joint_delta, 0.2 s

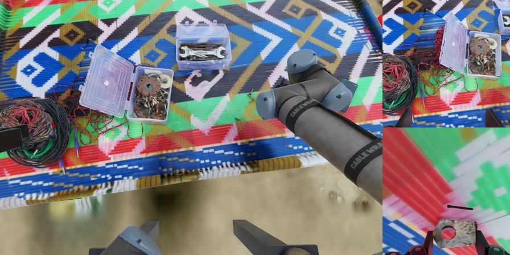R joints -76 -118 -103 -73 67 -45, 531 -415 22, -27 -47 -84, 89 -45 -3, 53. L joints -44 -53 -110 -85 71 42, 372 373 423, 48 2 -88, 0 -100 -2, 88. Camera 277 49 743, 29 -1 -96, -1 -100 1

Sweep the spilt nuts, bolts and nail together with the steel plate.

R500498498502500500482
